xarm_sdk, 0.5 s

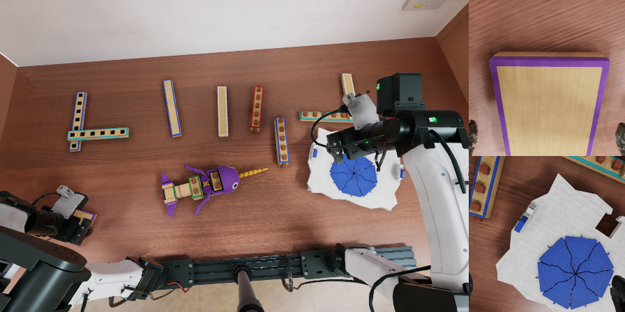R 286 -263 212, 30 2 -95, 25 -97 6, 96. L 148 491 29, 0 1 -100, -36 -93 -1, 91. Camera 72 31 786, 32 -2 -95, -7 -100 0
right.set_servo_cartesian([286.4, -262.9, 212.2, 176.4, -17.4, 15.4])
right.set_gripper_position(843)
left.set_servo_cartesian([147.6, 491.0, 28.8, -179.5, 0.0, -20.8])
left.set_gripper_position(801)

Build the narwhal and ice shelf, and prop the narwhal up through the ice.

right.set_servo_cartesian([286.6, -262.9, 212.3, 176.4, -17.3, 15.4])
right.set_gripper_position(850)
left.set_servo_cartesian([145.9, 490.0, 14.3, -180.1, 0.0, -20.3])
left.set_gripper_position(807)
